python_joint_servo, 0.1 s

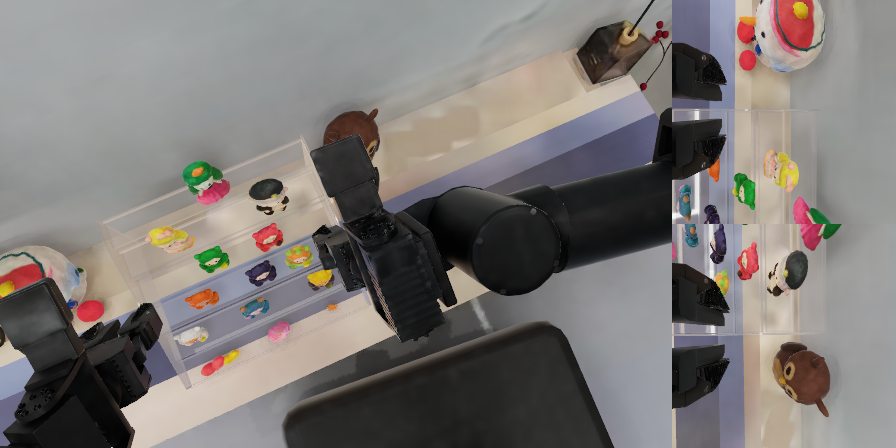R joints -46 -15 83 -105 -107 10 -90, 349 79 175, 44 2 -90, 7 -100 1, 20. L joints -2 99 -49 -130 102 0 36, 321 382 181, 50 4 -87, 9 -100 0, 19. Camera 205 143 847, 22 -8 -97, -33 -95 0
right.servo_j([-0.807, -0.261, 1.454, -1.835, -1.859, 0.170, -1.569])
right.gripper.move(0.020)
left.servo_j([-0.041, 1.729, -0.860, -2.277, 1.781, -0.002, 0.621])
left.gripper.move(0.019)

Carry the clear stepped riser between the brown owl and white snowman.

finish()
